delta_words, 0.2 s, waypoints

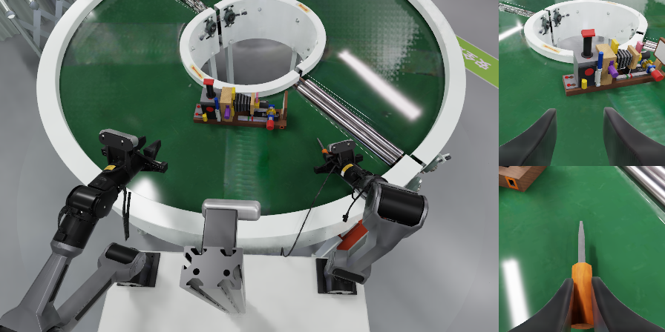R 273 875 509, -24 59 77, 95 0 30, 15. L -248 642 408, 28 39 88, 95 -1 -30, 37. Camera 921, 1 88 47, 100 -1 0

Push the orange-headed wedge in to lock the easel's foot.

R left 7 up 20 away 18 tipaway 2 cw 2 tipleft 2 close 15 L right 0 open 1
